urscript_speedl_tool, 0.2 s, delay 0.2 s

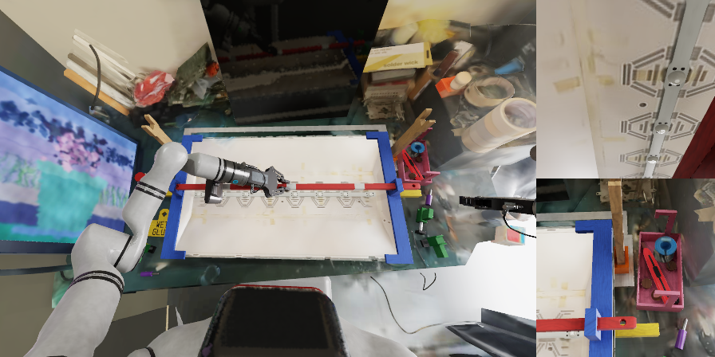R 430 508 125, 0 94 34, 100 1 -3, 31. L 13 630 210, 79 61 -2, 2 1 100, 16. Camera 750, -6 94 35, 100 6 0

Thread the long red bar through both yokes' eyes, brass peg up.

speedl(in_tool([0.000, 0.000, 0.000, 0.00, 0.00, 0.00]), a=5) # right
rq_move(132) # right
speedl(in_tool([0.025, -0.001, -0.029, 0.00, 0.00, 0.00]), a=5) # left
rq_move(255) # left
